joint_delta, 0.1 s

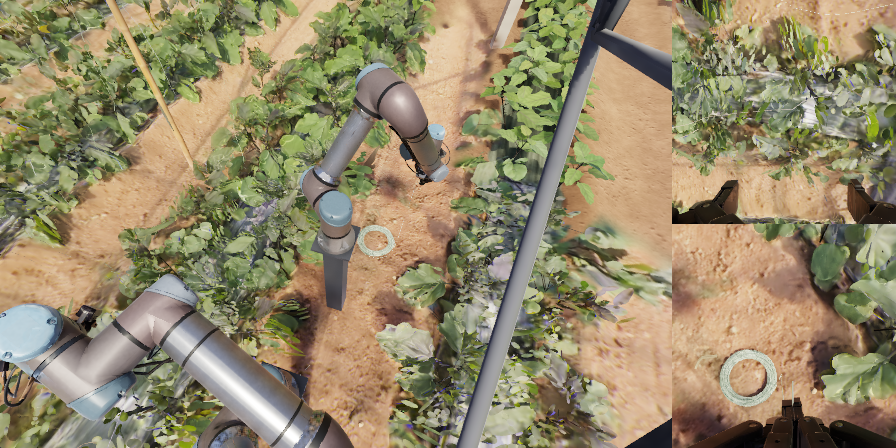R joints 317 -56 115 -150 -93 178, -283 -776 726, -4 3 -100, -75 65 5, 2. L joints 73 -127 113 -102 -82 -16, 366 362 1214, 46 -1 -89, -1 100 -1, 88. Camera -215 348 1941, 17 -52 -83, -95 -32 0

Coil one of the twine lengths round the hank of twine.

R510532478482503514498
